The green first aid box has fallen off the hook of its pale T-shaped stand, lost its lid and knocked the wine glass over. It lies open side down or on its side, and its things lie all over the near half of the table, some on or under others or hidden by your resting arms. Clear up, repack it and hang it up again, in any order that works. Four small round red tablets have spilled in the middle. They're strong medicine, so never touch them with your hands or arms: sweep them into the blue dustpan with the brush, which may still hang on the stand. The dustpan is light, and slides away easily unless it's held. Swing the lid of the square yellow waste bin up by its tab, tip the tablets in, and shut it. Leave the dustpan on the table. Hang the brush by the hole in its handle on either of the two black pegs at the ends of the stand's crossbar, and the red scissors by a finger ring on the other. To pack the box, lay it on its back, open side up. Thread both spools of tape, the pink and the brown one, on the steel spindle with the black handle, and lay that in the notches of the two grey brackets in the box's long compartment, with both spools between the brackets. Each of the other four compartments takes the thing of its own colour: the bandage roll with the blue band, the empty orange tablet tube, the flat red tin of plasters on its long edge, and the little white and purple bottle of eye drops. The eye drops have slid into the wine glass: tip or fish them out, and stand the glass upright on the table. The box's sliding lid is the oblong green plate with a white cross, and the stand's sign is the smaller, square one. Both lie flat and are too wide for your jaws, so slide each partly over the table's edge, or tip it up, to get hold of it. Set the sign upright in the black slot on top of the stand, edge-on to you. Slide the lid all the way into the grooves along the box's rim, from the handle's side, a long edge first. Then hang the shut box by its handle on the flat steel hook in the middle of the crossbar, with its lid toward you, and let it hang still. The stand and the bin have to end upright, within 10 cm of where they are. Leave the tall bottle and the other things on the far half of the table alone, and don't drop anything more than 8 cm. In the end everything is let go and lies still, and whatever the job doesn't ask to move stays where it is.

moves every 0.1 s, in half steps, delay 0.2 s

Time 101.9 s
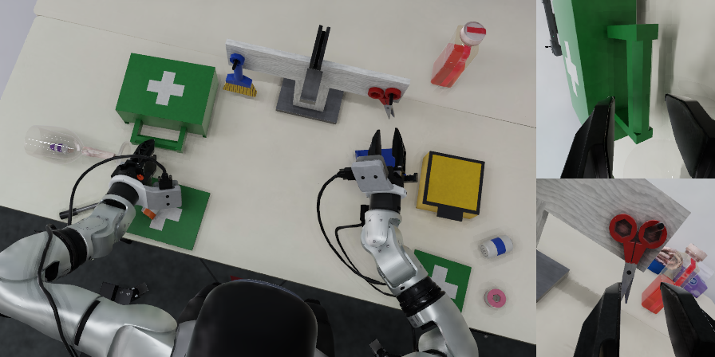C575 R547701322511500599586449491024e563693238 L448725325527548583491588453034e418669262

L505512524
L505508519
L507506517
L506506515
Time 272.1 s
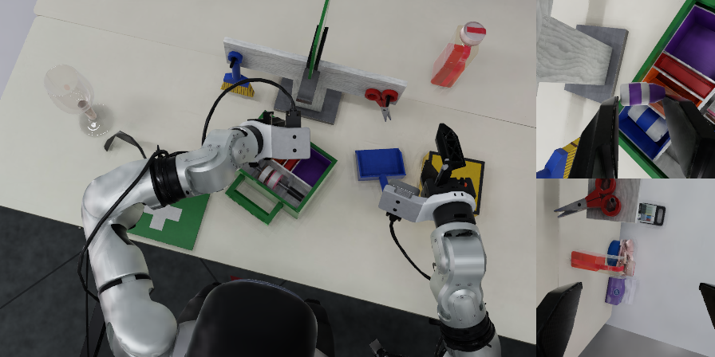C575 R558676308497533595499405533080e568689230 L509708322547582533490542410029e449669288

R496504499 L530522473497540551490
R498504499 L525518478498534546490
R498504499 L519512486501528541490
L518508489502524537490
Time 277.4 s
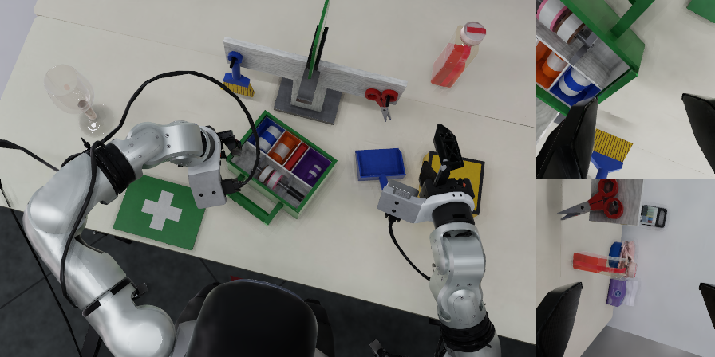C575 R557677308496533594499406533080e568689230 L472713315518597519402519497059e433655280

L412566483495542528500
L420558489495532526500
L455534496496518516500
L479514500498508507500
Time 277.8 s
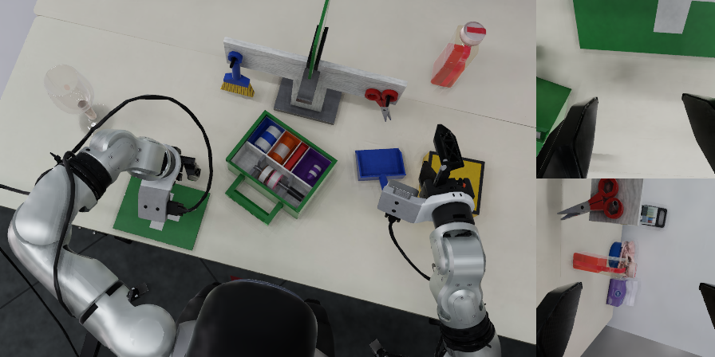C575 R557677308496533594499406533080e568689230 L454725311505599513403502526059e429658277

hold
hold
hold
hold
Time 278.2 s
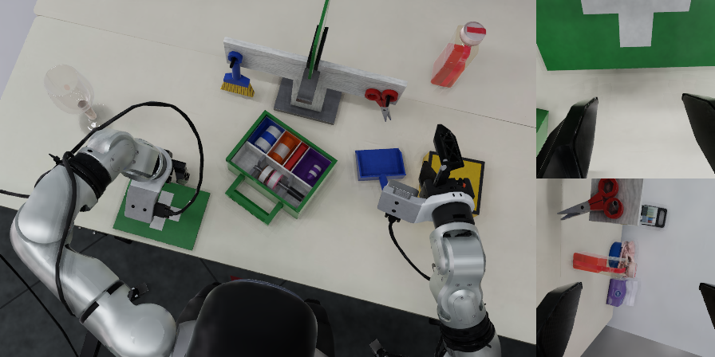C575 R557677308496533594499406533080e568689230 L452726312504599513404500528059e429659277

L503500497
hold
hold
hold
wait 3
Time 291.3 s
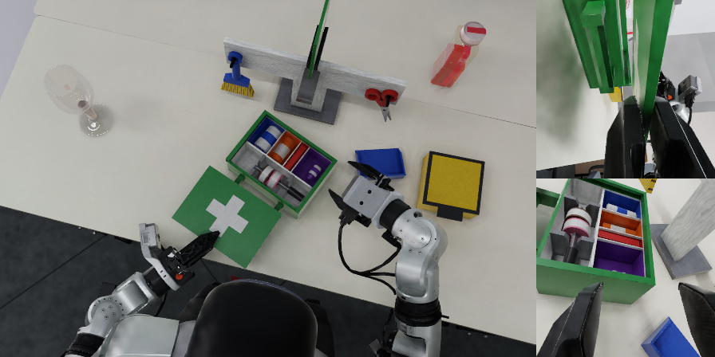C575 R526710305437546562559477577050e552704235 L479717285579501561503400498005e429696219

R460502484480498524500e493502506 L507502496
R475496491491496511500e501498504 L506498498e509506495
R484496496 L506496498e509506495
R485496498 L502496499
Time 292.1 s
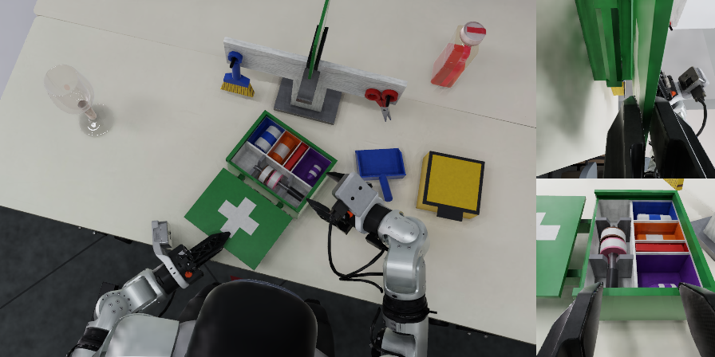C575 R519712302429543556562500579050e549706236 L482719285581502559502400501005e430699220

R496498499
hold
hold
hold
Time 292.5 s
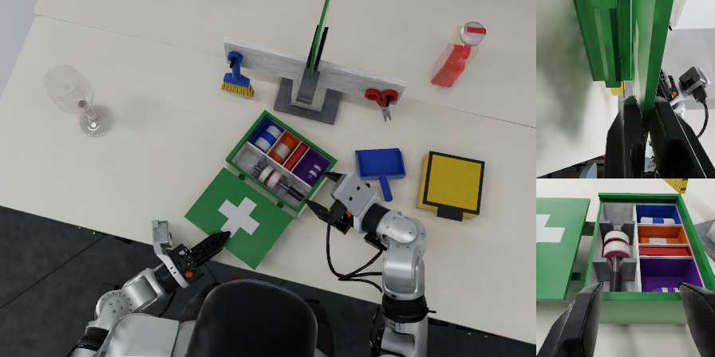C575 R519712302429543555561500579050e549706236 L482719285581502559502400501005e431699221

hold
R500508500 L501500502
R500514500 L501500504
R500518500 L503500503
R502518499 L503500503
R502518501 L503500503
R502520501 L505500505e516512500
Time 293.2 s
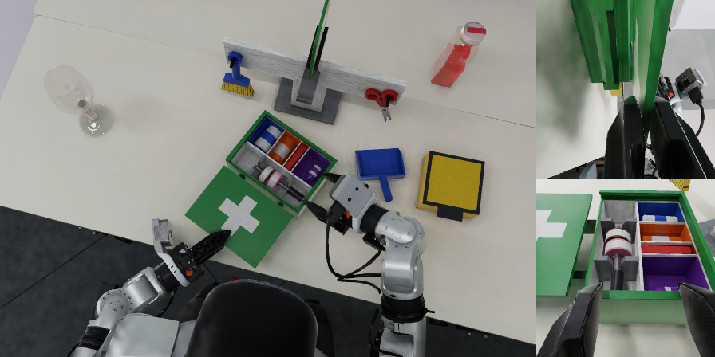C575 R518714302428543555561500580050e549706235 L482719286581501559501400500005e431699221

R502516501 L505500503e518514499
R504510499
R504510499 L499508498
R504508499 L500506500
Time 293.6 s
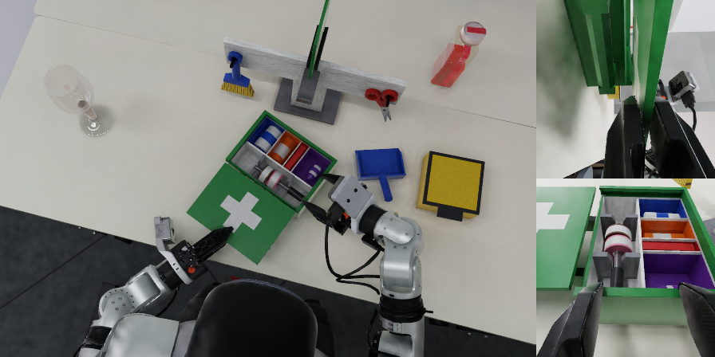C575 R518715302428542555560500580050e548707235 L483718286580500560500400500005e433701221

R504510499 L500506500
R504510499 L499504498
R504508499
R504508499
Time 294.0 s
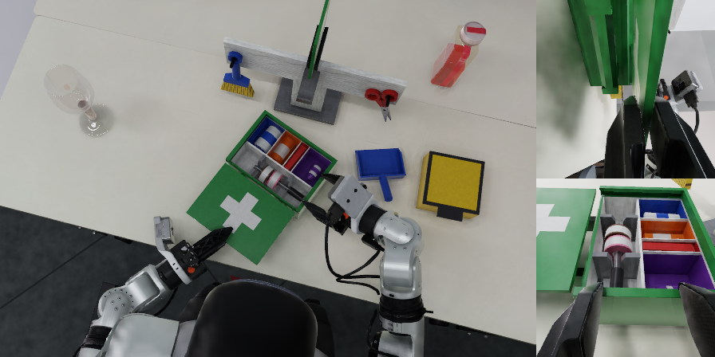C575 R518715302427541555560499580050e548707235 L483718287580501560501400500005e433701221

R504508499
R504508499
R504508499 L501500502
R504508499 L502502501
R504508499 L504502505
R504508499 L506502507
R504508499 L508500506
R504508499 L508500506
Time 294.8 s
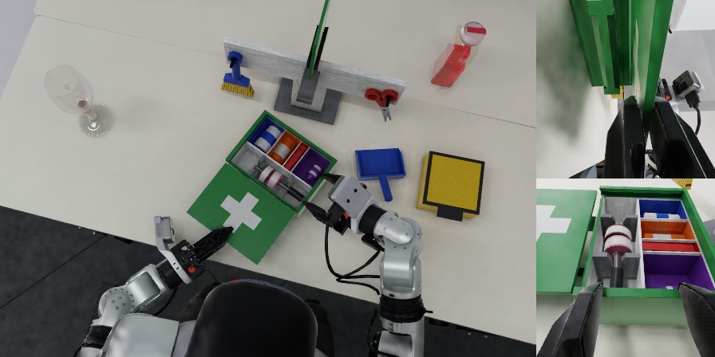C575 R518715302427541555560499580050e548707235 L483719287581501559501400500005e433701221

R504508499 L508500508e518514505
R504508499 L508498508e521516507
R503508497 L508500512
R501508496 L510500512
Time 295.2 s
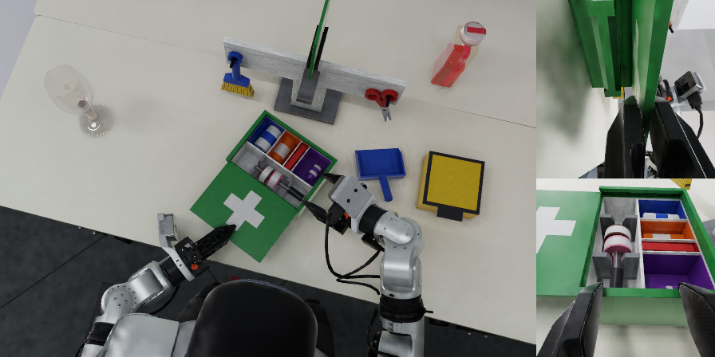C575 R518715302428541556561499579050e548707235 L484719288580501560501400501005e435703222

R501506498 L508500512
R501506498 L508500512
R501506498 L510500512
R501506498 L511500509e519514509
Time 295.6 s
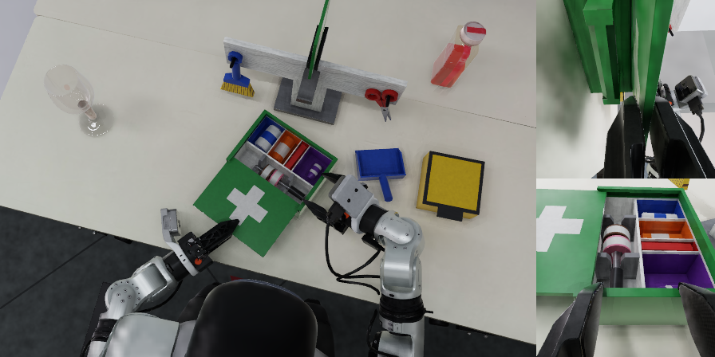C575 R518715302428541556561498579050e548707235 L486719290581502559502400500005e437705223

R501506498 L511498511e524516510
R501506498 L510500512
R501506498 L507500510
R501506498 L508500512
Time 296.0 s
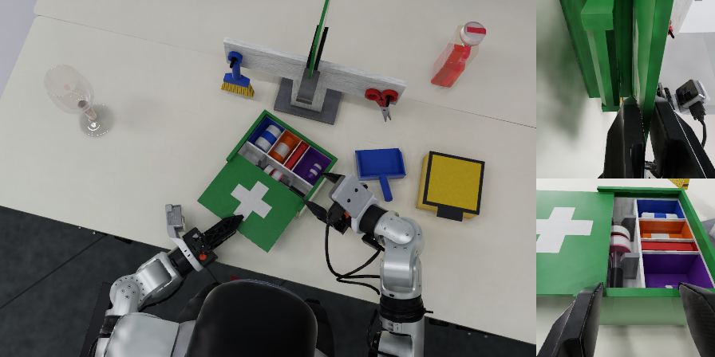C575 R518715302428541556561498579050e548707235 L487719293580501560501400501005e440707225

R501506498 L510500514
R501506498 L510498512
R501506498 L511498509
R501506498 L513498511e522512512
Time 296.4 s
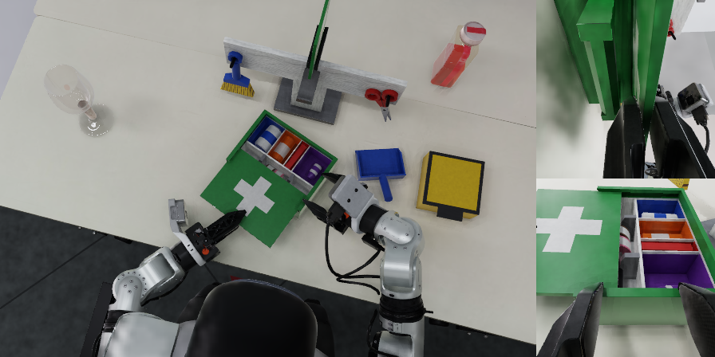C575 R518715302428541556561498579050e548707235 L489719294581502559502400500005e441708227

R501506498 L511498511e524512512
R501506498 L510500512
R501506498 L510500512
R501506498 L510500512
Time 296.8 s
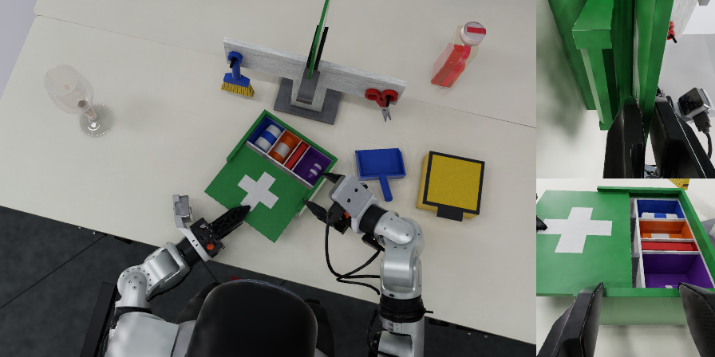C575 R518715302428541556561498579050e548707235 L490719296580501560501400501005e444709228

R501506498 L510500512
R501506498 L511498511
R501506498 L513498511
R501506498 L513498511e521508515
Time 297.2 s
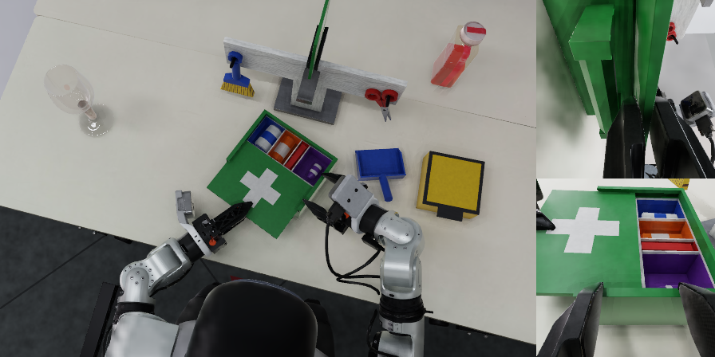C575 R518715302428541556561498579050e548707235 L491719298581502559502400501005e445710230

R501506498 L514498513e523510516
R501506498 L510500512
R501506498 L506500507
R501506498 L505500503
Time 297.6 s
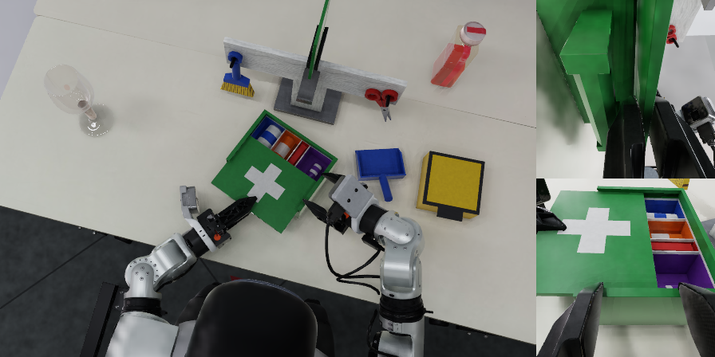C575 R518715302428541556561498579050e548707235 L493719300580501560501400501005e447711232

R501506498 L504498501
R501506498 L504498501
R501506498 L504498501
R501506498 L504498501
R501506498 L504498501
R501506498
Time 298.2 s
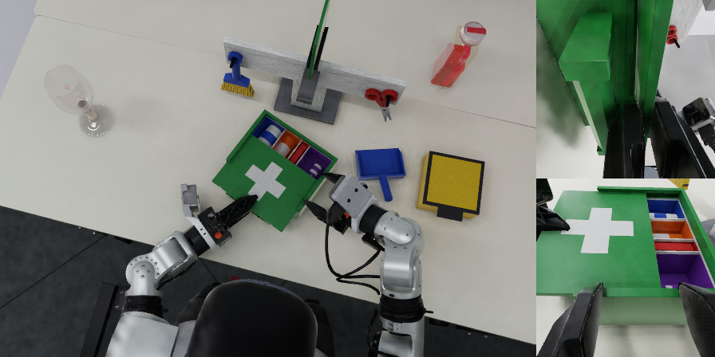C575 R518715302428541556561498579050e548707235 L493719301580502560502400501005e448712233

R501506498
R501506498 L502498499500502500514
R501506498 L502498499500502500507
R501506498
R501506498
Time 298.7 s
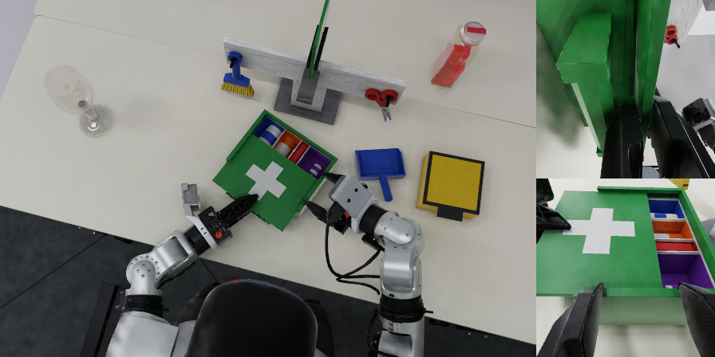C575 R518715302428541556561498579050e548707235 L494719301580501559501400500013e448712233

R501506498
R501506498
R501506498
R501506498
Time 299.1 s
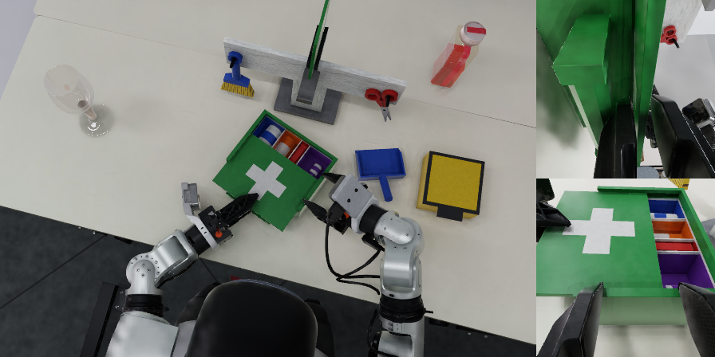C575 R518715302428541556561498579050e548707235 L493719301581502559501400501011e446711233

R501506498
R501506498
R501506498
R501506498
R501506498
R501506498
R501506498
R501506498 Le469492502
R501506498 Le442482508
R501506498 Le427474514
R501506498 L502496501e432470523
R501506498 Le430464532
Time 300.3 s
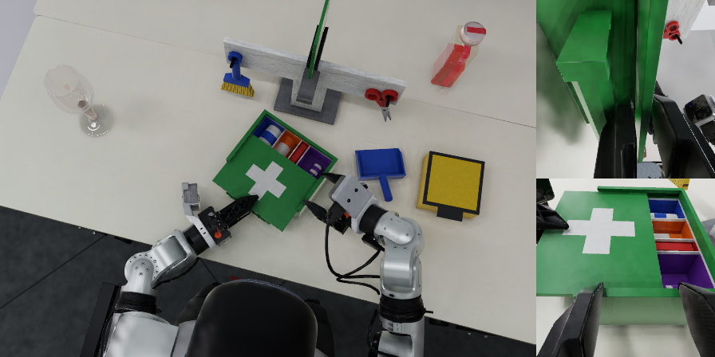C575 R518715302428541556561498579050e548707235 L493719301581502558502400500011e440709235

R501506498 L498504499e434460537
R501506498 L498506499
R501506498 L496508499
R501506498 L494506500
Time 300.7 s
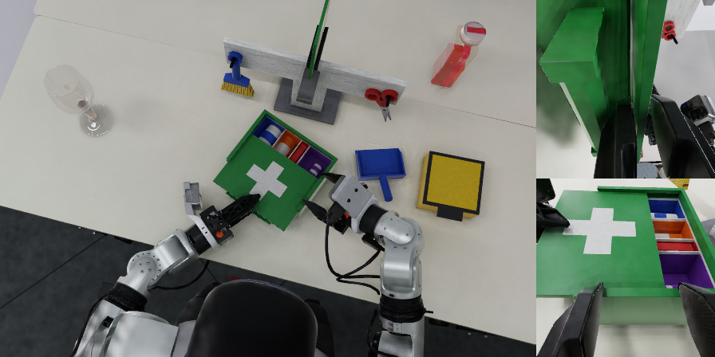C575 R518715302428541556561498579050e548707235 L494718301581500558500400500011e432705238

R501506498 L492506500
R501506498 L494504502
R501506498 L496504501
R501506498
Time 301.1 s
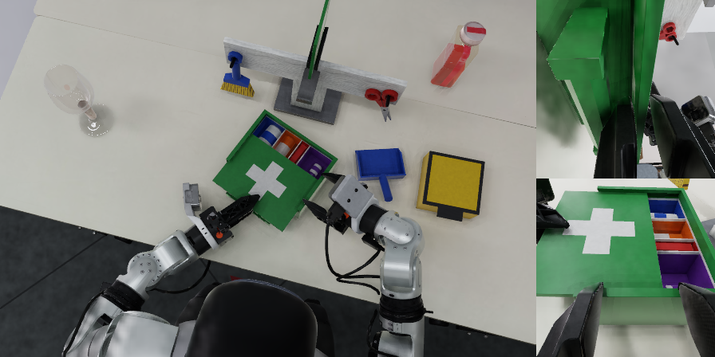C575 R518715302428541556561498579050e548707235 L494718301581501558501400501011e430704239

R501506498
R501506498
R501506498
R501506498 L482502488
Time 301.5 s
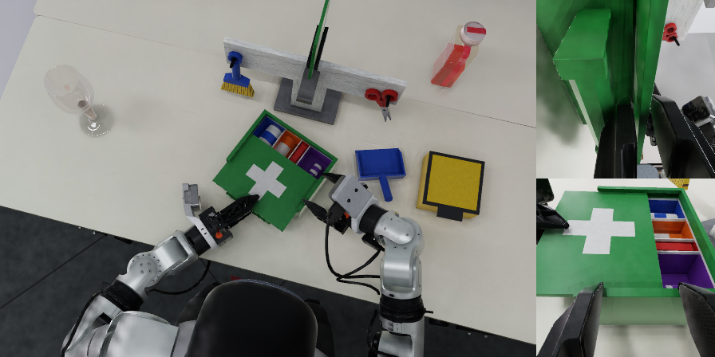C575 R518715302428541556561498579050e548707235 L494719301581501558501400501011e429703239

R501506498 L464502477
R501506498 L453500467
R501506498 L454494469504500501500
R501506498 L470494481e500496465
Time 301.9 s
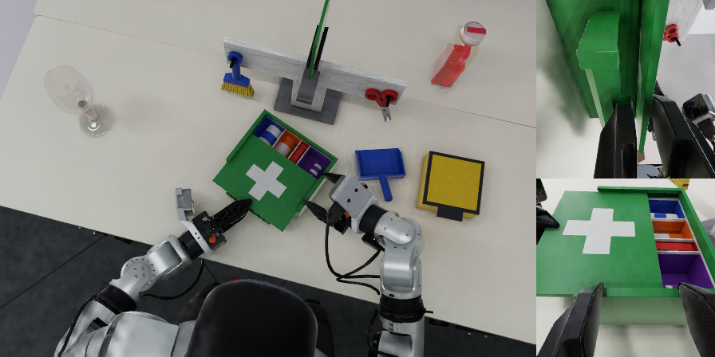C575 R518715302428541556561498579050e548707235 L489720297581503559502400501011e428702236

R501506498 L486494494e515510473
R501506498 L499498498496482509489
R501506498 L505508496488462522489
R501506498 L507500496485452521500
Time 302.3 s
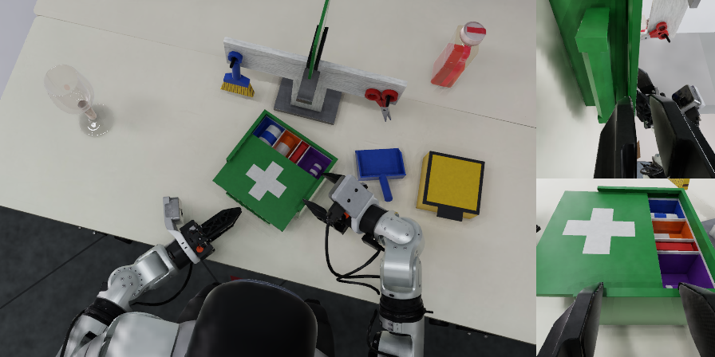C575 R518715302428541556561498579050e548707235 L486719295577504563503400502001e431701228

R501506498 L506494498484454519500
R501506498 L510496506489474513500e552514465
R501506498 L516498512494490508500e538518494
R501506498 L519504516
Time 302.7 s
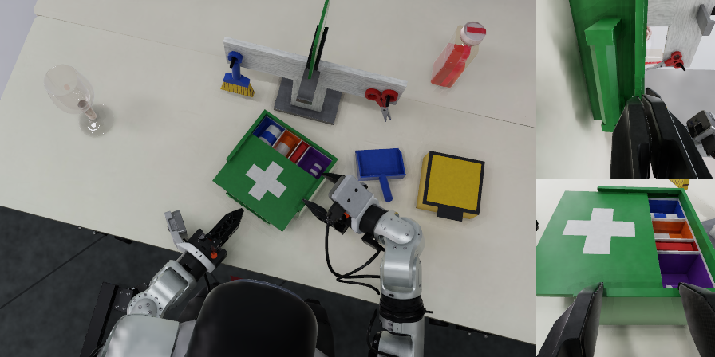C575 R518715302428541556561498579050e548707235 L487718296559515579509401512000e438704221

R501506498 L519504517
R501506498 L520508519
R501506498 L522508519
R501506498 L522510519
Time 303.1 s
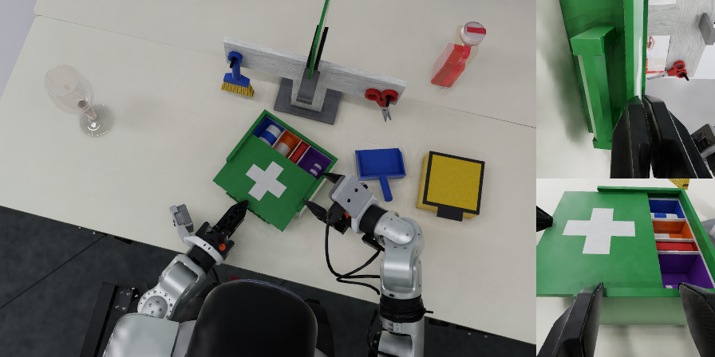C575 R518715302428541556561498579050e548707235 L490717300559516579511401511000e442707223

R501506498 L522510519
R501506498 L519512516
R501506498 L518514512e524510510
R501506498 L515516508e524508506
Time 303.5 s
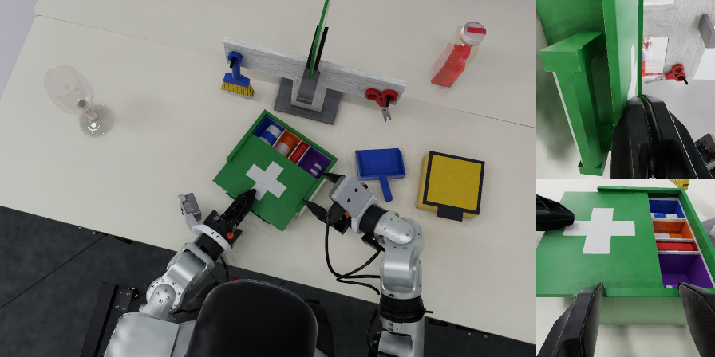C575 R518715302428541556561498579050e548707235 L493716304560514579510401510000e444709227

R501506498 L512518507495500504500
R501506498 L509518502495502504500
R501506498 L504520499495500504500
R501506498 L503520495493500506500
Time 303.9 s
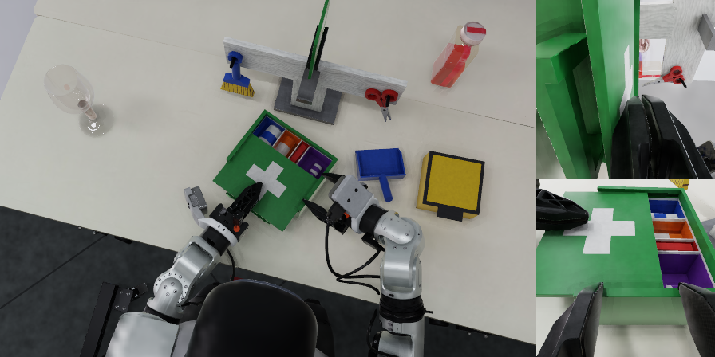C575 R518715302428541556561498579050e548707235 L495716306560513579509401509000e447711229

R501506498 L502520493493500506500
R501506498 L502520493493500506500
R501506498 L502520493493502506500
R501506498 L502520493493502506500
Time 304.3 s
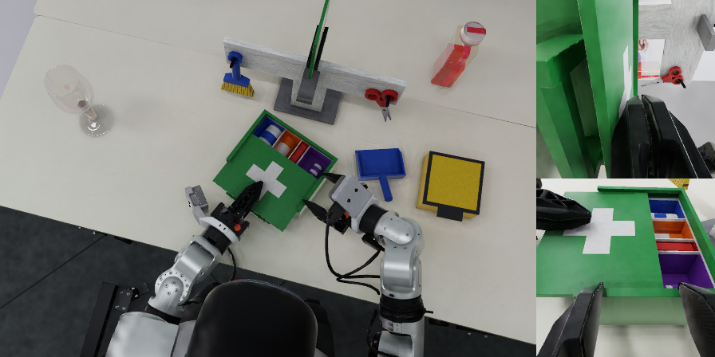C575 R518715302428541556561498579050e548707235 L495716306559512580508401509000e447711229

R501506498 L502520493493502504500
R501506498 L496508487491500505500
R501506498 L491496482491500507500
R501506498 L480494464490500507500
R501506498 L473496456491502507500
R501506498 L482494466
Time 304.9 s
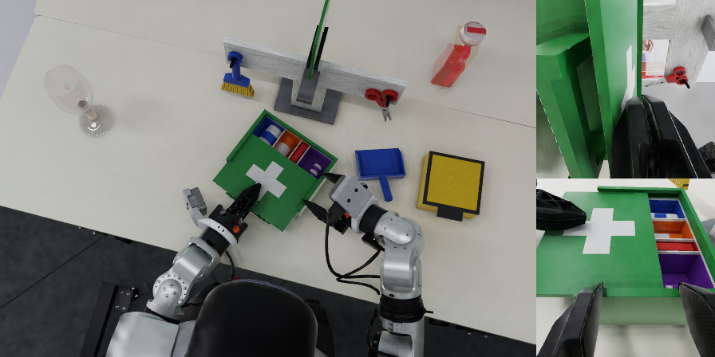C575 R518715302428541556561498579050e548707235 L493716304558518579512402514000e446710227

R501506498 L486494471497502503500
R501506498 L484496471
R501506498 L483498469494500502500
R501506498 L487496477
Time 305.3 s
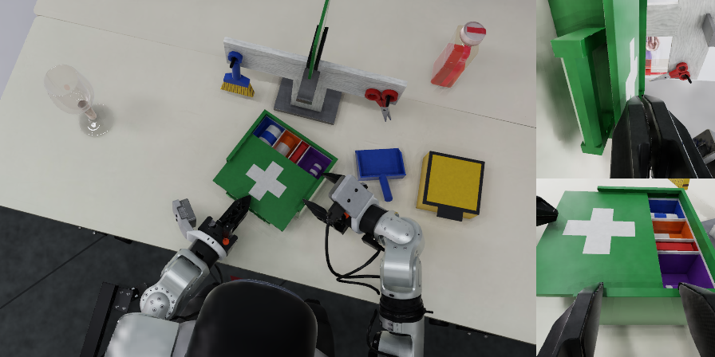C575 R518715302428541556561498579050e548707235 L489716298558522578515402516000e443707222

R501506498 L493502483
R501506498 L497512488e509496487
R501506498 L500516492498502501500e511500489
R501506498 L498520492
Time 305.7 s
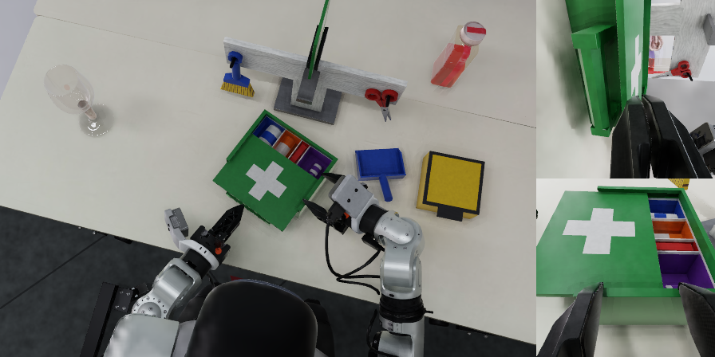C575 R518715302428541556561498579050e548707235 L487715295558522578514402517000e442705218

R501506498 L501518498
R501506498 L504516501
R501506498 L504514501
R501506498 L505508496
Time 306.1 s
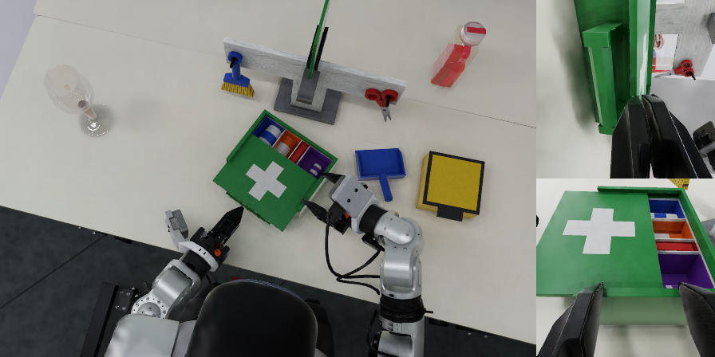C575 R518715302428541556561498579050e548707235 L487718296558523578515403518000e443705218

R501506498 L505506496
R501506498 L505504496
R501506498 L505504495
R501506498 L505502495
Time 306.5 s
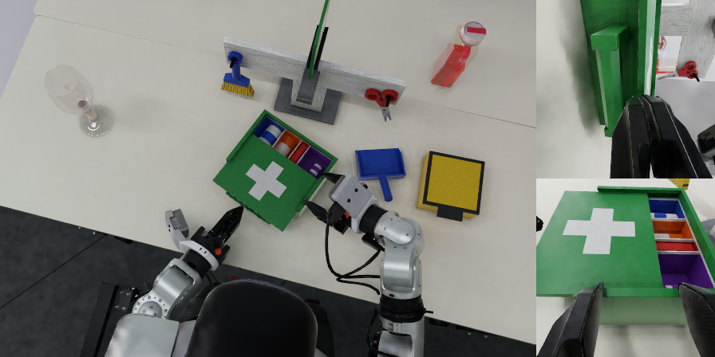C575 R518715302428541556561498579050e548707235 L487719296558524578515403518000e443705218

R501506498 L503502497
R501506498
R501506498
R501506498
R501506498 L503500503
R501506498 L507500509
R501506498 L507502510
R501506498 L510502512
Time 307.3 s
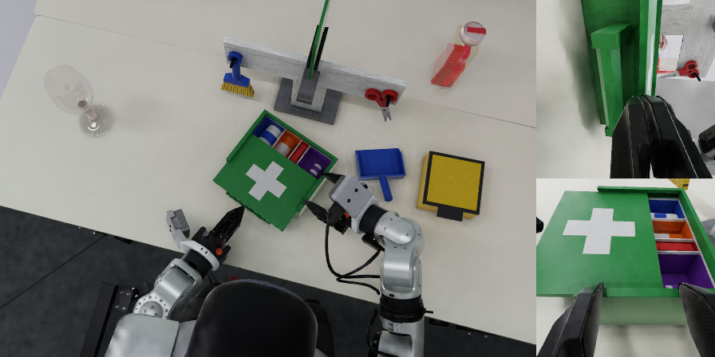C575 R518715302428541556561498579050e548707235 L487719296558524578516403518000e444706219

R501506498 L510502512
R501506498 L510502512
R501506498 L508504512
R501506498 L508504512
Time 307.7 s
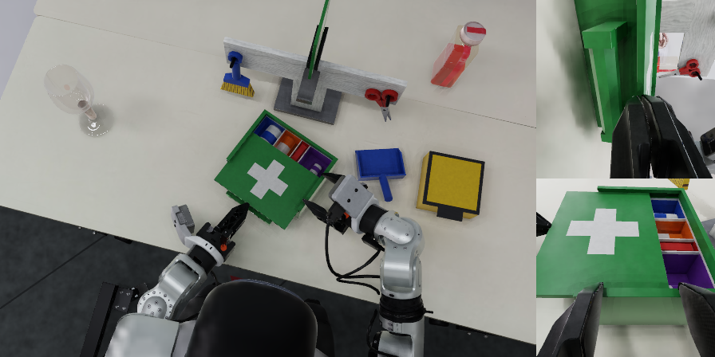C575 R518715302428541556561498579050e548707235 L489719298559524577516403518000e445707221

R501506498 L508502512
R501506498 L510502512e519510509
R501506498 L510502514e520510511
R501506498 L508502514
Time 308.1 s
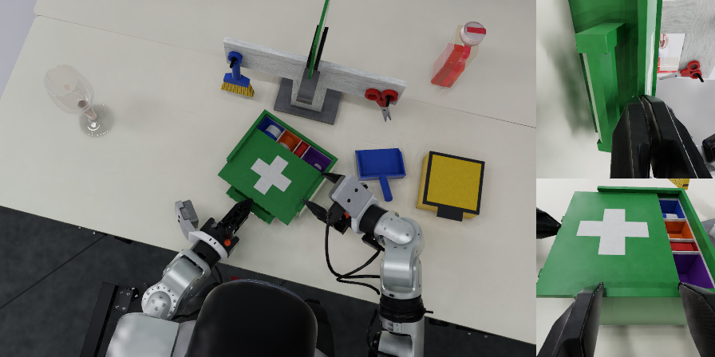C575 R518715302428541556561498579050e548707235 L491719300558524578515403518000e446708223

R501506498 L506502513
R501506498 L508502512
R501506498 L508502512
R501506498 L508500512
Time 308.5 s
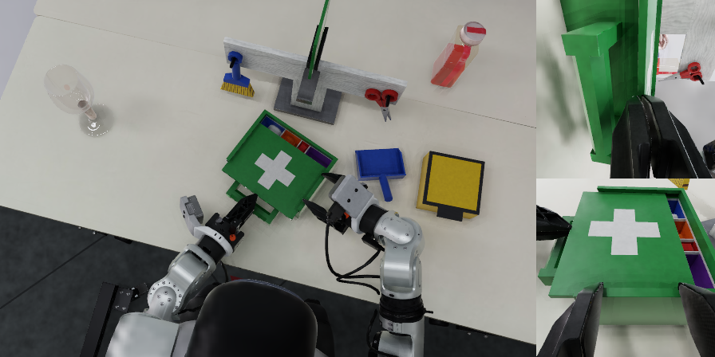C575 R518715302428541556561498579050e548707235 L493719302559524577516403518000e449710225

R501506498 L507502510
R501506498 L508500512
R501506498 L508500512
R501506498 L510500512
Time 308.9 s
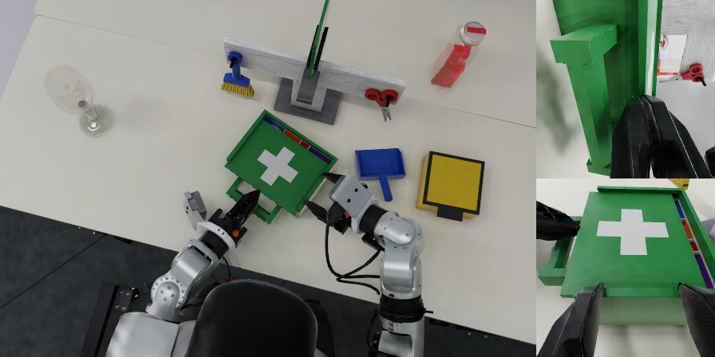C575 R518715302428541556561498579050e548707235 L494719304559524577516403518000e450710227

R501506498 L509500510
R501506498 L506500507
R501506498 L504500505
R501506498
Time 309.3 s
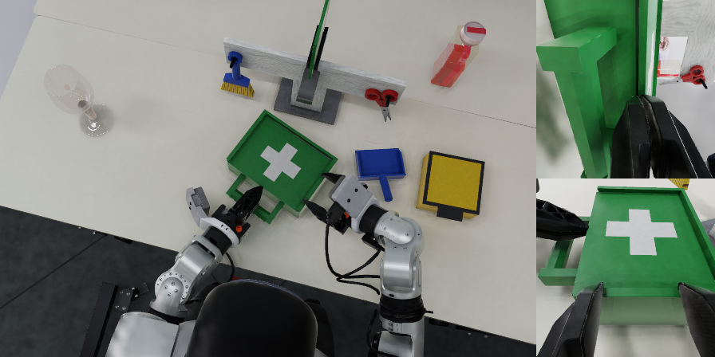C575 R518715302428541556561498579050e548707235 L495719305558525577516403518000e451711228

R501506498
R501506498
R501506498
R501506498
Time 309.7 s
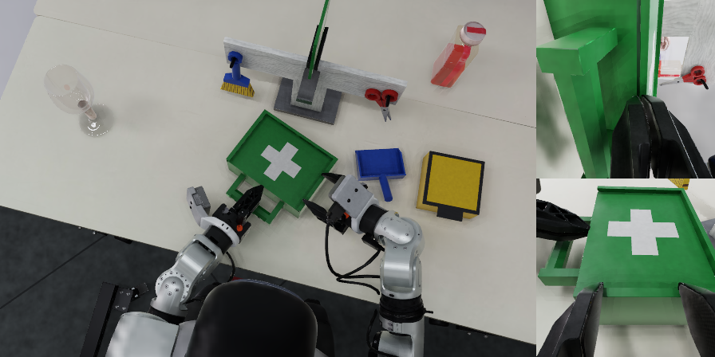C575 R518715302428541556561498579050e548707235 L495719305558525577516403519000e451711228

R501506498
R505486495 L483492478504504501500
R508468492 L466486453507506504500
R525458485509506493505 L481474453520520513517
R539450485524512489505 L501470473532532518517
